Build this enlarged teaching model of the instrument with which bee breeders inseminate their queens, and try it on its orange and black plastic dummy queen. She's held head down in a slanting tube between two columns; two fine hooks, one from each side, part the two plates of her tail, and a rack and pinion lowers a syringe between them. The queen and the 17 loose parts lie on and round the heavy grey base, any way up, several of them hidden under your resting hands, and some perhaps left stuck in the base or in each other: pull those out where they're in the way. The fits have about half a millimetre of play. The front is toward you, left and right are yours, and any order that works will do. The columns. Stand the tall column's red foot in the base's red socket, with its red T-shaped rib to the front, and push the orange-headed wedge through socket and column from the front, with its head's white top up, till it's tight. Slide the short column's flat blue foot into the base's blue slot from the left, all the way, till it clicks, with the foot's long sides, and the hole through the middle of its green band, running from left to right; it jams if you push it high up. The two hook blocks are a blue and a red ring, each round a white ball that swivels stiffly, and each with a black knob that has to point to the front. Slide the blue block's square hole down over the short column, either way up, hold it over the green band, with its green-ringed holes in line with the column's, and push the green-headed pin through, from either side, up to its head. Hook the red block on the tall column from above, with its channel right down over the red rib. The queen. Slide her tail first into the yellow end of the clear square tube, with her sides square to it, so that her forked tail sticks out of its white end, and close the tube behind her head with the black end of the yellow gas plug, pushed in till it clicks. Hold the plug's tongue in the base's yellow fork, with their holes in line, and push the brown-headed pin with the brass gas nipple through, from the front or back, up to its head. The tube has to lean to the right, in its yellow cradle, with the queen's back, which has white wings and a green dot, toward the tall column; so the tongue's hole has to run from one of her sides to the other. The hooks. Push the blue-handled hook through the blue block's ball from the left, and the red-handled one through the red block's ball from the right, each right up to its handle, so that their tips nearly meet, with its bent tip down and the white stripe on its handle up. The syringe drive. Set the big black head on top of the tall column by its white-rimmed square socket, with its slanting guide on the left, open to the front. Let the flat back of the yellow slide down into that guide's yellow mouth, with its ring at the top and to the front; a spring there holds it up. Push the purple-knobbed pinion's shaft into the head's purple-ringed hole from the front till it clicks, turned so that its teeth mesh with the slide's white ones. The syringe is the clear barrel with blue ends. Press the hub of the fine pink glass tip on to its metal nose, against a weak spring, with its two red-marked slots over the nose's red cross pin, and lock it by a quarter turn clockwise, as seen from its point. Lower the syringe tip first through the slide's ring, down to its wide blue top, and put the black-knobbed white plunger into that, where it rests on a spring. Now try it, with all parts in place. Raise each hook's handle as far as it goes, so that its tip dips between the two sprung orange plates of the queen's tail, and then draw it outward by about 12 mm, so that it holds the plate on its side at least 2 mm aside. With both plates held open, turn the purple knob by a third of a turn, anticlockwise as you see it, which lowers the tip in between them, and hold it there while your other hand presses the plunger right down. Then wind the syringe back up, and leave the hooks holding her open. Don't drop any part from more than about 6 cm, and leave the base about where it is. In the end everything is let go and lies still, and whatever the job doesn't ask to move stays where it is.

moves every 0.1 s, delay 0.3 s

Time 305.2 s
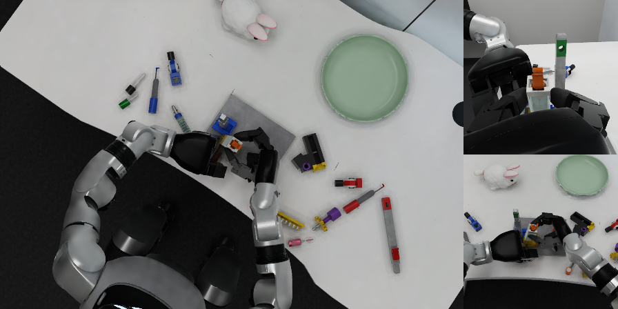C586 R503829276417519553555504584024e524812199 L492846268540592495578463449015e436805253

L500502499
L500502498
L500502499
L501501499
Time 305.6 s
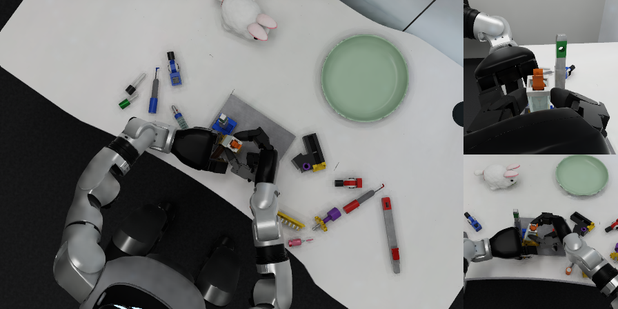C586 R503829276417519553555504584024e524812199 L493845270541591494578462449015e438804254

L500502499
L500501499
hold
hold
hold
